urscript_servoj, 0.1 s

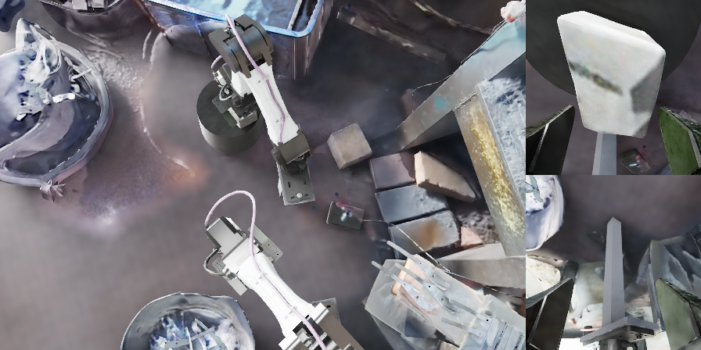R joints 123 100 57 -48 0 0, -136 -23 454, 0 -1 -100, 83 55 0, 87. L joints 112 135 33 29 -2 -6, -98 463 251, -15 26 -95, 88 48 -1, 87. Camera -121 0 1571, 3 19 -98, 98 -18 0
servoj([2.1521, 1.7450, 1.0003, -0.8355, -0.0017, -0.0040]) # right
rq_move(0) # right
servoj([1.9559, 2.3535, 0.5731, 0.5131, -0.0392, -0.1018]) # left
rq_move(0) # left

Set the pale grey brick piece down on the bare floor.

servoj([1.9685, 2.4708, 0.6553, 0.5755, -0.0316, -0.0925]) # left
